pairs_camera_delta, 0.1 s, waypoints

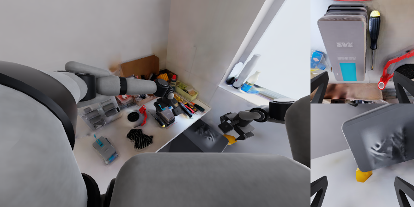R 399 150 529, 0 70 71, -34 -67 66, 89. L 56 32 641, -11 57 81, -82 41 -40, 88. Base. Camera 620, 0 -70 -71

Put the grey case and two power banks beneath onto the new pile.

R: position x=+0 y=-1 z=+0 rotation rx=-0.1 ry=-0.2 rz=+0.1 | L: position x=+2 y=+0 z=+0 rotation rx=+0.4 ry=-0.3 rz=-0.2 grip=+1 | base forward=+0 left=+0 turn_left=+0.0
